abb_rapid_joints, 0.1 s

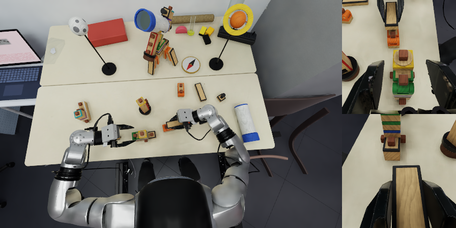R joints -44 -38 33 12 21 11 74, 268 -14 64, -15 86 -49, 99 17 -1, 31. L joints -11 75 -1 -11 -45 11 -74, 221 147 130, 13 -86 -50, -99 -14 -1, 47. Camera 138 0 703, 27 -1 -96, -5 -100 0
T_ROB_R: MoveAbsJ [-43.6,-37.8,32.7,12.4,21.4,11.2,74.1], vmax, fine, tool0;
T_ROB_R: g_MoveTo 31.1;
T_ROB_L: MoveAbsJ [-11.2,75.1,-0.9,-11.0,-44.5,11.2,-74.5], vmax, fine, tool0;
T_ROB_L: g_MoveTo 47.4;

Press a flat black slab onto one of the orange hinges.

T_ROB_R: MoveAbsJ [-43.7,-36.8,33.8,10.6,20.5,13.1,72.3], vmax, fine, tool0;
T_ROB_R: g_MoveTo 19.5;
T_ROB_L: g_MoveTo 48.0;
